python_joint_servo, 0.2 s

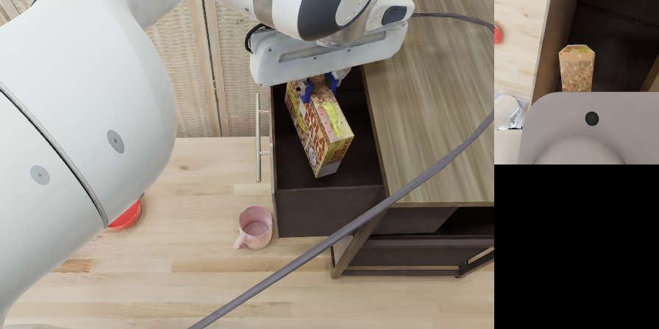R joints -7 -12 -30 -109 -5 99 -8, 376 -329 473, 0 1 -100, 30 -95 -1, 26. Camera -1 -251 889, 51 5 -86, 2 -100 -4
arm.servo_j([-0.131, -0.218, -0.531, -1.910, -0.088, 1.719, -0.147])
arm.gripper.move(0.026)

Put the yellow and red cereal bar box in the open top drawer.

arm.servo_j([-0.129, -0.212, -0.542, -1.978, -0.135, 1.785, -0.310])
arm.gripper.move(0.024)
